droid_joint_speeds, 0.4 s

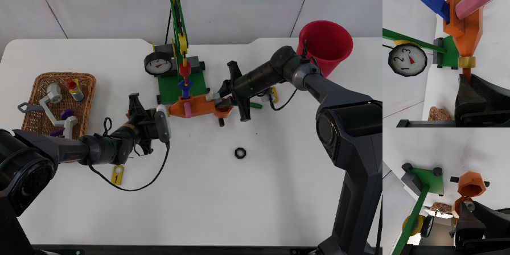R joints 9 125 -88 46 57 59, 419 -98 117, 3 65 -76, -97 -17 -18, 20. L joints -33 113 -43 -20 -28 77, 389 91 99, 72 -29 -63, -68 -17 -71, 16. Camera -8 -24 853, 43 1 -90, -1 -100 -2

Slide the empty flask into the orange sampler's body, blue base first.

[0.00, 0.00, -0.01, -0.01, 0.01, 0.01, 1.00, 0.00, 0.00, 0.00, 0.00, 0.00, 0.00, 1.00]
